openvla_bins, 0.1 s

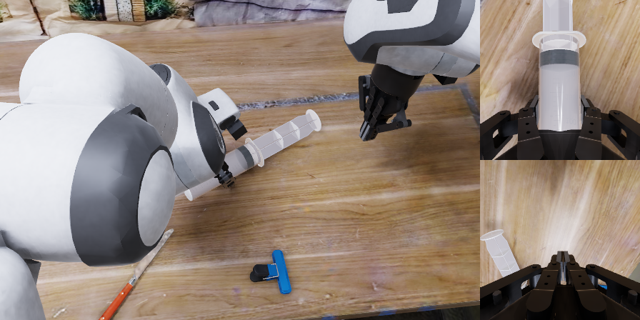R 222 -51 925, -18 66 73, 38 73 -57, 1. L -36 21 1039, 28 40 87, 55 68 -49, 44. Camera 879, 0 -58 -81

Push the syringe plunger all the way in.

126 125 140 127 125 128 0 128 128 128 128 128 128 11
